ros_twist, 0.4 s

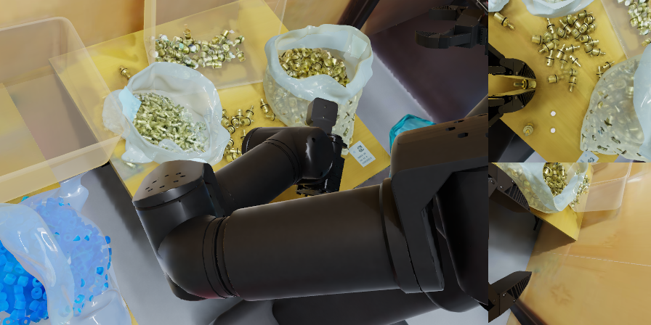R 376 -450 192, 77 29 -56, 36 -93 1, 94. L 240 12 51, 27 -24 -93, -68 -74 -1, 18. Camera 51 522 884, 26 -46 -85, -56 -79 25

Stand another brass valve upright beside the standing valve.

right_twist: {linear: {x: 0.000, y: 0.000, z: 0.000}, angular: {x: 0.00, y: 0.00, z: 0.00}}
right_gripper: {position: 0.094}
left_twist: {linear: {x: -0.032, y: -0.017, z: -0.008}, angular: {x: 0.25, y: 0.37, z: 0.57}}
left_gripper: {position: 0.004}
